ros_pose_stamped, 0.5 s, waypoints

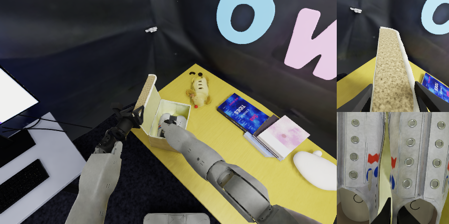R 581 47 60, 23 -5 -97, -22 -97 -1, 6. L 579 198 369, 91 -39 -15, -29 -86 43, 51. Base. Camera 163 62 996, 53 0 -85, 0 -100 0
right_pose: {position: {x: 0.5808, y: 0.0469, z: 0.0599}, orientation: {x: 0.986, y: -0.112, z: 0.120, w: 0.010}}
right_gripper: {position: 0.0059}
left_pose: {position: {x: 0.5788, y: 0.1979, z: 0.3687}, orientation: {x: 0.759, y: 0.017, z: 0.593, w: 0.268}}
left_gripper: {position: 0.0507}
base: {forward: 0.0000, left: 0.0000, turn_left: 0.000}

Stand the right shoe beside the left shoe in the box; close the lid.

right_pose: {position: {x: 0.5831, y: 0.0499, z: 0.0499}, orientation: {x: 0.987, y: -0.113, z: 0.114, w: 0.035}}
right_gripper: {position: 0.0000}
left_pose: {position: {x: 0.5788, y: 0.1989, z: 0.3668}, orientation: {x: 0.760, y: 0.013, z: 0.593, w: 0.266}}
left_gripper: {position: 0.0115}
base: {forward: 0.0001, left: 0.0004, turn_left: 0.000}
